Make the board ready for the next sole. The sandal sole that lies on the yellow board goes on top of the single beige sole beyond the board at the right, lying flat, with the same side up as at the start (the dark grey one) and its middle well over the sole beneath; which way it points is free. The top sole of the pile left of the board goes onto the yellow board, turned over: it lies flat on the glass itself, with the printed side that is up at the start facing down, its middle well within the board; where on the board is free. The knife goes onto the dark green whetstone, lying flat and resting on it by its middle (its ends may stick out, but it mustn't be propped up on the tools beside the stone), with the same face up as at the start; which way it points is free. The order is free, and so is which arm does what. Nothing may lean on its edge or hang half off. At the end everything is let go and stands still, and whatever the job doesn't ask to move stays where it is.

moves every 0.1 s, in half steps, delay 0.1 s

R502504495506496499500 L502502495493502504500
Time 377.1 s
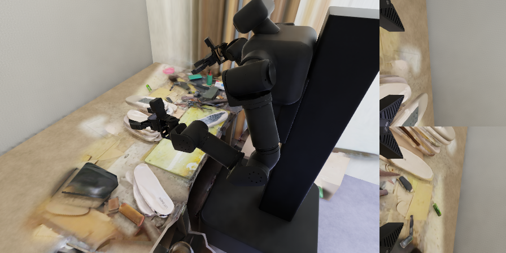C539 R499649579419557513518503598108e607642521 L434648457422523558560501580108e557643374

R503508492514490497500 L504506487485506505500
R506518486522486495500 L508508480476510510500e473474429
R509522482528482493500 L509508473471510513500e470468419
R513530473534478492500e582476512 L514512470463516516500
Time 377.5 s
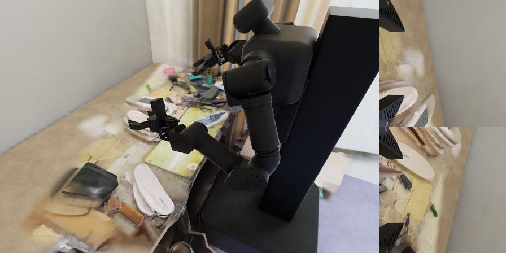C539 R499650577419556514510490599108e613641521 L434649454423526559563515576108e554640366

R512532471540474491500e590468517 L515516463457518517500
R517542462543470487500 L515516459454518519500
R516544465545468486500 L517516458452520520500
R517546462545468486500 L519518457452524520500
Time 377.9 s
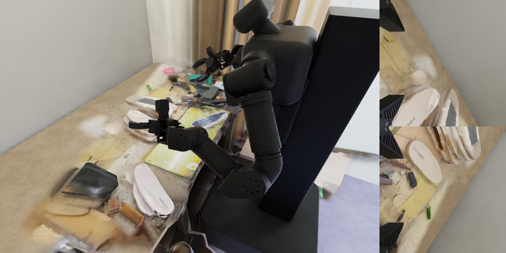C539 R501656571419556516487456589108e630634525 L437652445427536558568550554108e547629349

R517544467545468486500 L519518457452526520500
R517544462544466485500 L518520455452526520500
R516542465544466485500 L519518457454526519500
R515540463542466485500 L519518457454528516500
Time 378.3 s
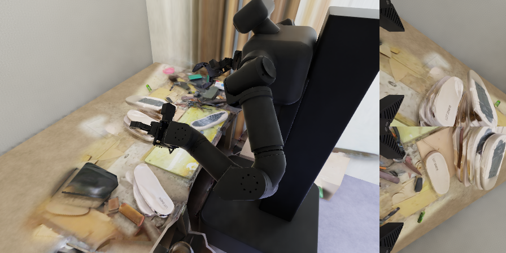C539 R503662565420557516467434567108e639626531 L440656437431545557566571524108e542617337

R516540465542466485500 L517518458454530516500
R515540463542464485500 L515518454455532518500
R515540463541462484500 L517522453456534515500
R514540466541462484500 L515522450456534515500
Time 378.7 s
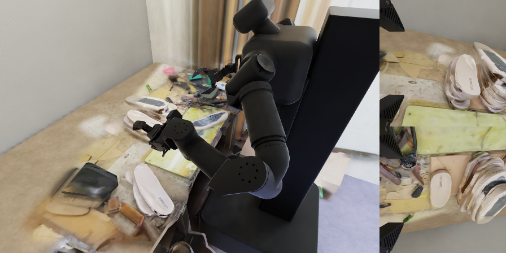C539 R505669557422560514445422528108e643616542 L444660427439556556555581479108e538602329

R514538466540462486500 L513520451457534517500
R513538464539460485500 L511520452459534516500
R514538466539460485500 L512520453459536516500
R512530467539460485500 L512518453461538515500
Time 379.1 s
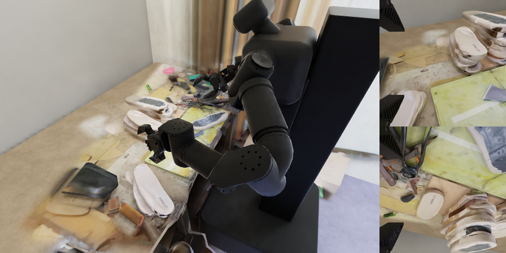C539 R508676551424565511435426487108e640608551 L447663418446566553534574442108e536593326

R513526464537460485500 L514518453462540513500
R515514463536458486500 L511518452463540515500
R519506461534456487500 L510516453463540515500
R517498458534456487500 L513516455466542513500
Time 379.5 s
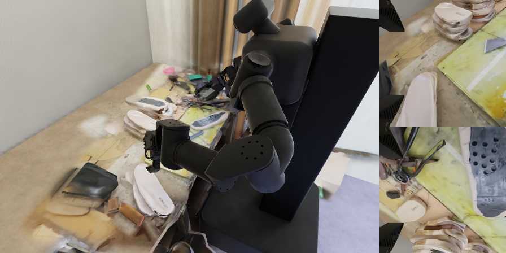C539 R511680543429570506438441448108e636601559 L451667409454575548505556418108e534587325

R520500456534456487500 L510514454469544514500
R519496457530452489500 L510516454469544514500
R519496459529452487500 L511514456468546512500
R517494462529452490500 L514514457470546511500
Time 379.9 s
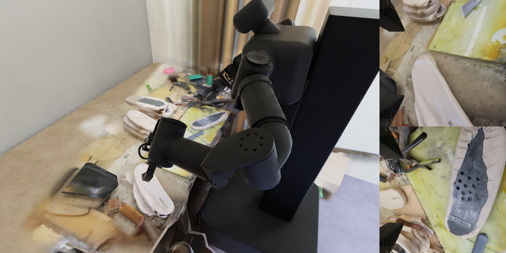C539 R516681534435576500456463419108e631595565 L454671400463582544470534411108e532583325

R515494459525450492500 L511514456472546512500
R514494461524450490500 L515516459476548510500
R511492461524450490500 L517514462476550510500
R509490460523448493500 L516512465479544508500
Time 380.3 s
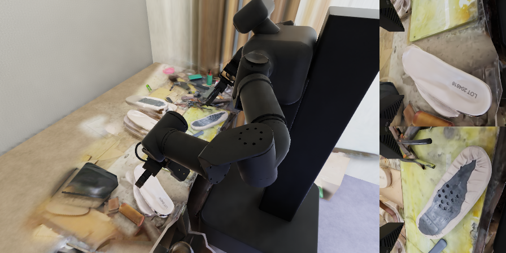C539 R521681526443582492483479404108e626594568 L456674391469586540441516421108e530581325

R509490460521446496500 L517512471483540506500
R508490458516446496500 L514512475485532505500
R510492457513446495500 L515508481488524504500
R506492463513452498500 L510504488492518502500
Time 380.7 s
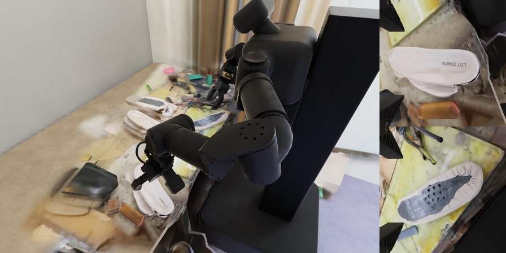C539 R526681517454587482527494404108e618601568 L459677384475590536420502440108e531578325

R504492469511458499500 L507504492494512501500
R505494470508466498500 L504502498496506502500
R503494476506472499500
R502496481504480500500
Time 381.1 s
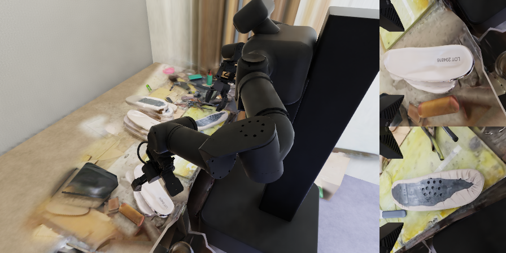C539 R528681511462589476550499414108e611605568 L459677383476591535417500444108e531577324

R501496488504486500500
R501496493502492499500e484490508
R496496497e491488509
R497500504
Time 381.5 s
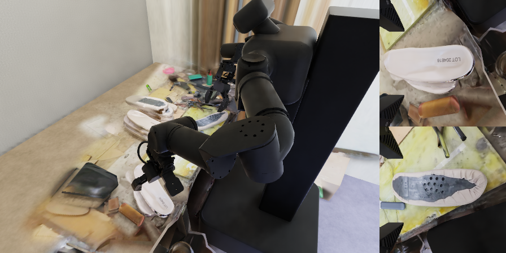C539 R528680509464590475556500417108e608605568 L459677383476591535417500444108e531577324

hold
hold
R497526504
R497552504
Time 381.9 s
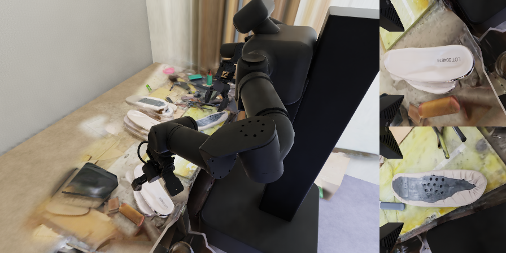C539 R527681510463590476556500417108e608605568 L460677383476591535417500444108e531577324

R511564499
R512560496
R509550495499498498500
R507540496
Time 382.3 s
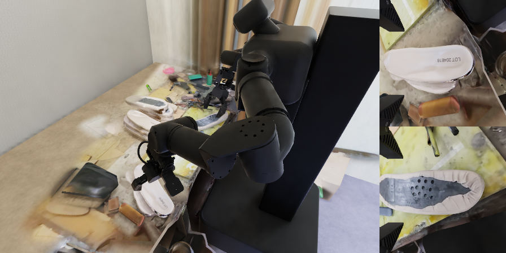C539 R527693511463590476556501417108e609607567 L460677383476591535417500444108e531577324

R507532496
R506528495
R504522494
R504518496
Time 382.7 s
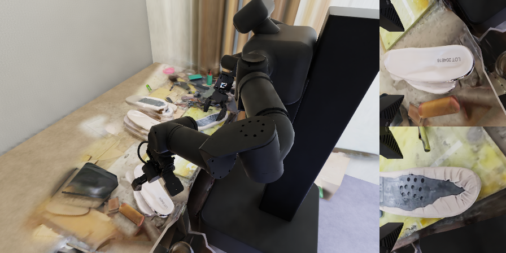C539 R528698511463590476556501417108e610608566 L460677383476591535417500444108e531577324

R503516496
R504518496
R504518496
R504514496
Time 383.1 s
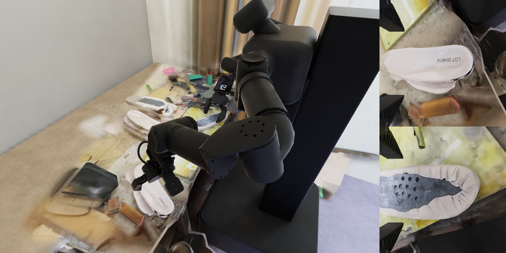C539 R528701511463590476556501417108e610609566 L460677383476591535417500444108e531577324

R503508496
R503502496
R503502496
R503502496
R503502496
hold
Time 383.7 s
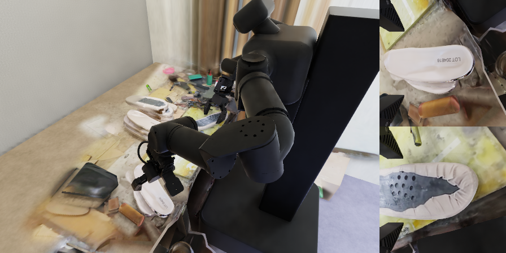C539 R528702511463590476556501417108e610609566 L460677383476591535417500444108e531577324

hold
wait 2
R500500500500500500460
R500500500500500500460
R500500500500500500460
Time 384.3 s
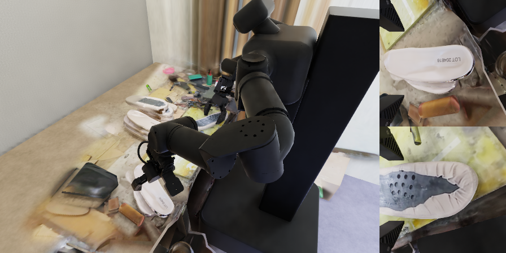C539 R528702511463590476556500417096e610609565 L460677383476591535417500444108e531577324

R500498500500500500460
R500496500500500500460
R499496503500500500460
R496482504500504500490
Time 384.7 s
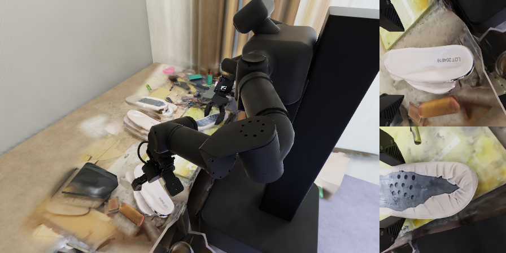C539 R529702510464590475556500417089e610609566 L460677383476591535417500444108e531577324

R495468507500506500490
R486462512501516502490
R480464517501526502490
R473472518498534501490
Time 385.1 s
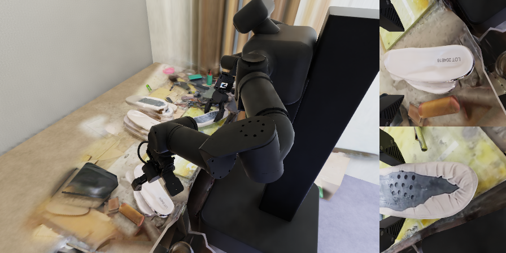C539 R527696512461590480546500411089e610610565 L459677383476591535417500444108e531577324

R471480522500540500490
R468486525500544500490
R465486524498548501490
R466486526498550501490
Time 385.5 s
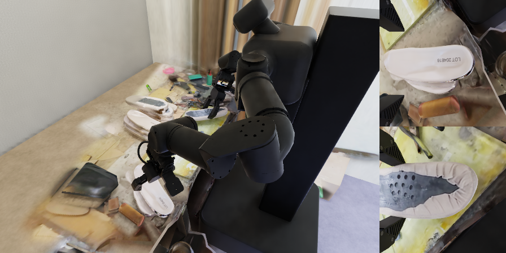C539 R521692517457590492520501402089e610615562 L459677383476591535417500444108e531577324

R467486523498548501490
R467486523500548500490
R467486523499548498490
R464486523497548499490
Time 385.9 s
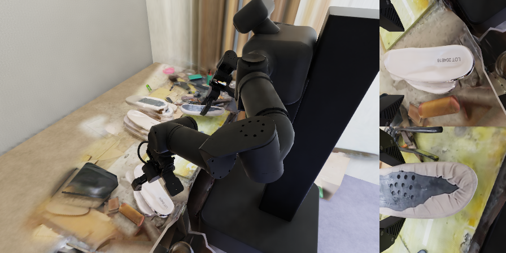C539 R514689523457590508484501401089e609622556 L459677383476591535417500444108e531577324

R460486527498550501490
R431490537498536501490
R404494549498520501490
R385492565501510502490e401492508
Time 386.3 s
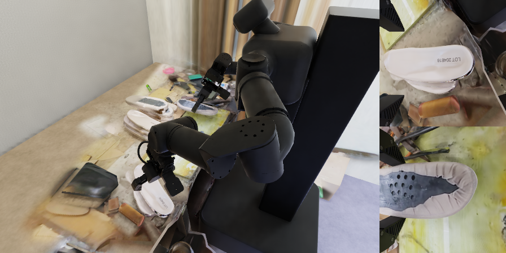C539 R501688531462590520455500411089e599628550 L459677383476591535417500444108e531577324

R384494563
R382492564
R381490565
R383490566
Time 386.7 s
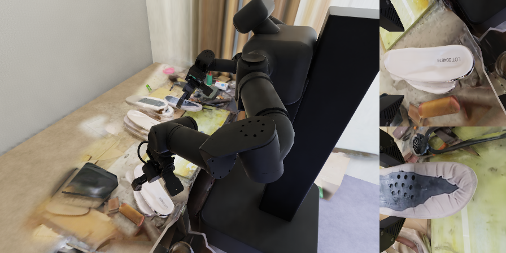C539 R481689541462590520454500411089e581625551 L459677383476591535417500444108e531577324

R383490566
R395494558
R405496552
R430510538
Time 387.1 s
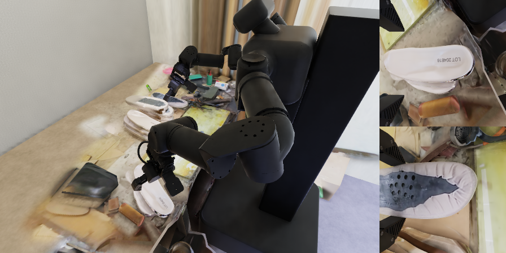C539 R459690553462590520454500411089e561616549 L459677383476591535417500444108e531577324

R447522529
R468528516
R480524510
R489516505
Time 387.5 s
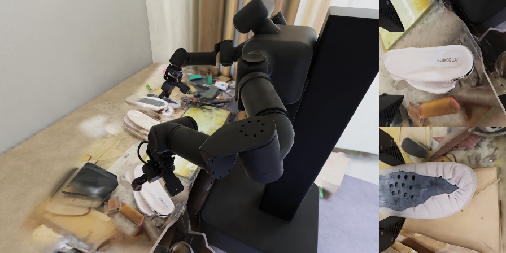C539 R450696557462590520454500411089e549609544 L459677383476591535417500444108e531577324

R494510505
R494504505
R495500503
R495498503
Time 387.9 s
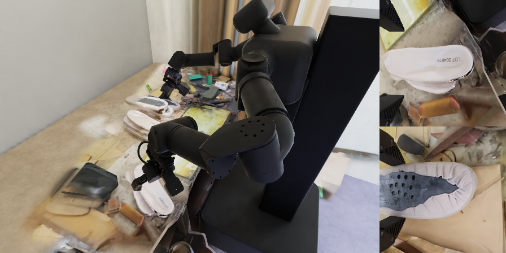C539 R449699558462590520453500412089e547609543 L459677383476591535417500444108e531577324

R496498502
R496496502
R498496501
R498496501
R496496502
R498496501
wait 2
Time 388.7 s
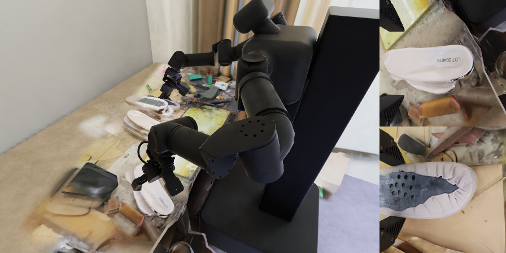C539 R449698558462590521453501411089e547608542 L459677383476591535417500444108e531577324

hold
hold
R501500502500500500519
R501500502500500500519
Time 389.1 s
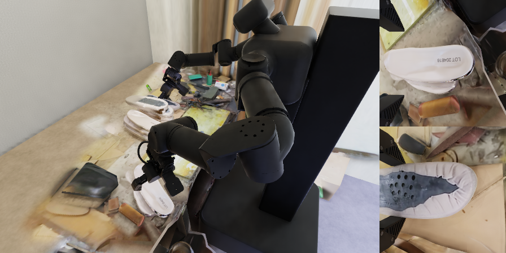C539 R449698558462590521453500412090e547608542 L459677383476591535417500444108e531577324

R500500500500500500517
R500500500500500500509
hold
hold
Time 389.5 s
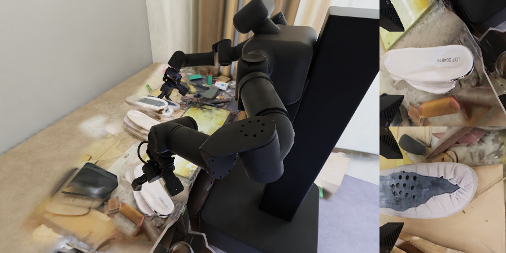C539 R449698558462590521453500412108e547609543 L459677383476591535417500444108e531577324

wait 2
R509484495
R518468491
R536458482500494500500
R550452475501490497500
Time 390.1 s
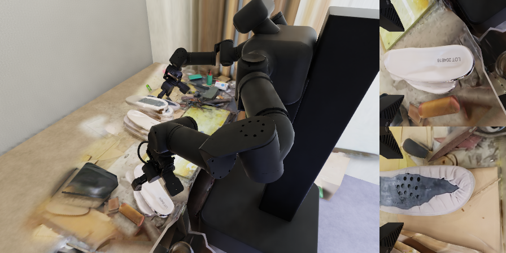C539 R451693557462590521454501411108e551610545 L459677383476591535417500444108e531577324

R574460465501484493493
R594468455502476490493
R611478448503470487489
R616480446502468486492
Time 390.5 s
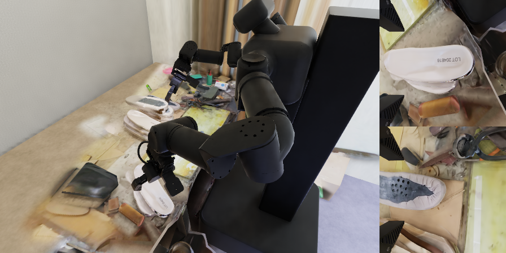C539 R471683547465592516470505405101e565614553 L459677383476591535417500444108e531577324

R618480445502468486489
R619480447503466487492e565484543
R617484439501464488489e558474544
R616484437504464487492
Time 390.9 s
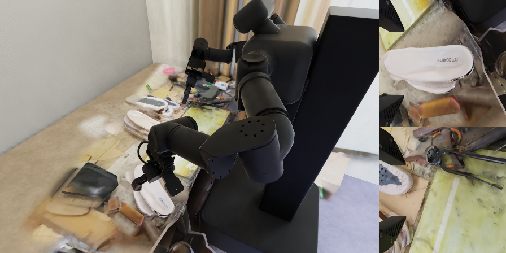C539 R495678535471595508495507400089e575615559 L459677383476591535417500444108e531577324

R583494407503464487489
R552506382500462487492
R528508365496462488489e438488484
R517510366497462490492e424484478
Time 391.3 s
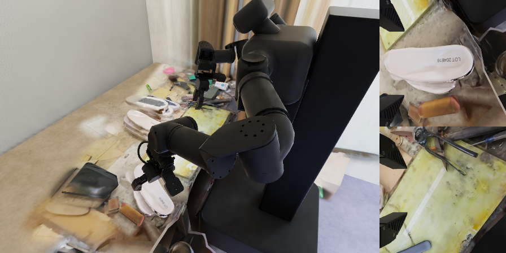C539 R507678516478597503518507402079e575613559 L459677383476591535417500444108e531577324

R497518374501462493489
R480528371498462492492
R467534391498468492491
R459536411499472494494e413484430
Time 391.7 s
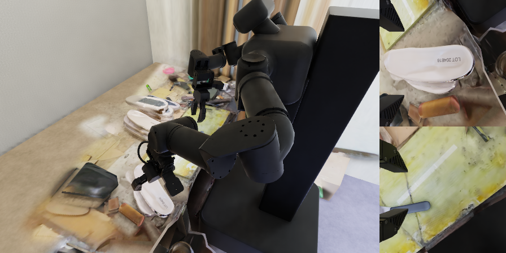C539 R505683487485599495546502411066e556613548 L459677383476591535417500444108e531577324

R463530431498478496494e429474444
R464520451502482499500
R477516464501488497500
R486512471499492498500
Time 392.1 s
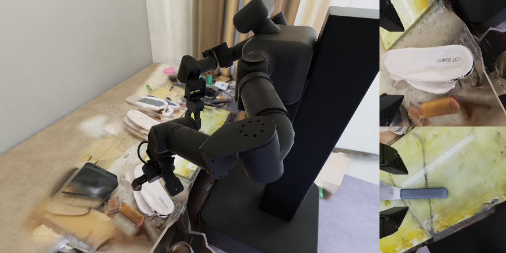C539 R499689475489599492558500418061e545610537 L459677383476591535417500444108e531577324

R489506488e482478496
R496502493e488478506
R495500507
R500502504
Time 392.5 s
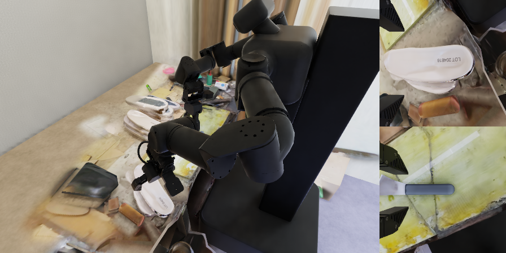C539 R498689473489599491559499419061e542608535 L459677383476591535417500444108e531577324

hold
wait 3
R498506501
R498512501
R501512497
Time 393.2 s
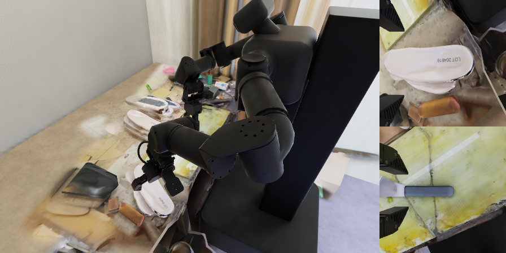C539 R497690474488599492559500419061e542608535 L459677383476591535417500444108e531577324

R504512494e488476506
R502514495e485470510
R496510509
R500510504
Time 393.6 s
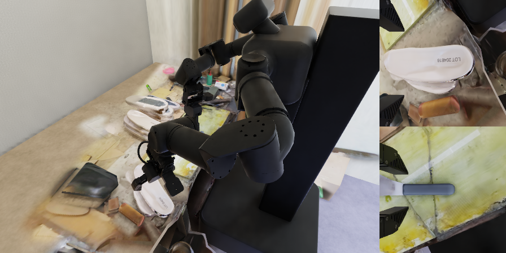C539 R497693473489599491559500419061e540605536 L459677383476591535417500444108e531577324

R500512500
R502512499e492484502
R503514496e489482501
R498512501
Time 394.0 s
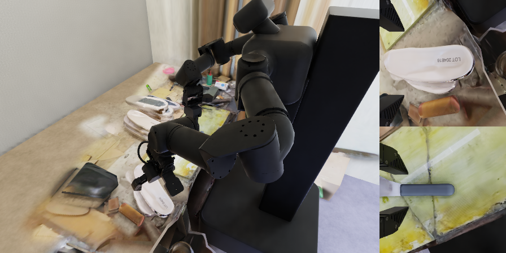C539 R497695473489599491559500419061e540604536 L459677383476591535417500444108e531577324

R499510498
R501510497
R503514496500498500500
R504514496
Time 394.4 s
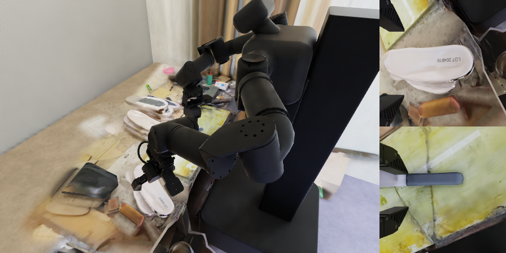C539 R497697474488599492559501419061e539603536 L459677383476591535417500444108e531577324

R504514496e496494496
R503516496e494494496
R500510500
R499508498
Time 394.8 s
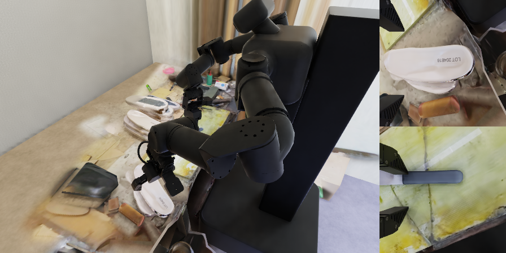C539 R497700473488599492560500420061e539603536 L459677383476591535417500444108e531577324

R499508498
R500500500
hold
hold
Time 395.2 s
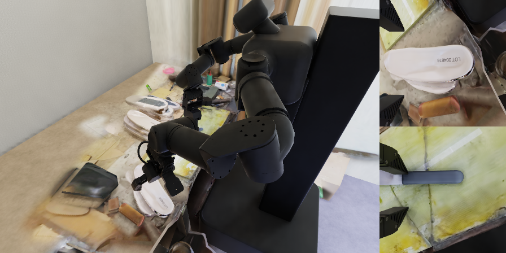C539 R497700473488599492560500420061e539603536 L459677383476591535417500444108e531577324

hold
R501492506
R501482511
R499484525
R500490536
R499496534
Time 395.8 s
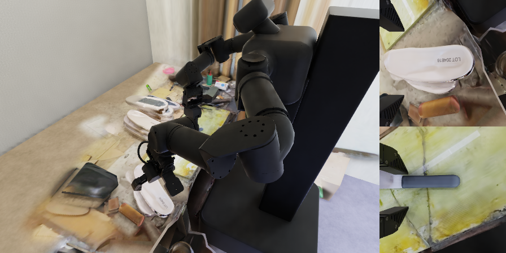C539 R497697478489599492560500420061e539601538 L459677383476591535417500444108e531577324

R497498521
R500498509
hold
hold
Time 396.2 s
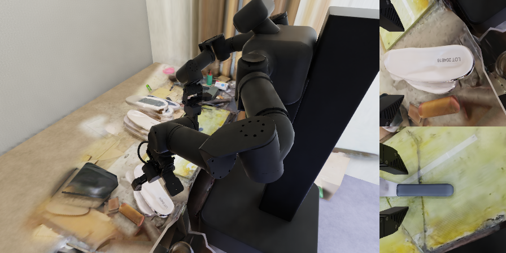C539 R497697481489599492559500420061e541601541 L459677383476591535417500444108e531577324

hold
R497504499
R496510497
R496512497
R503516496
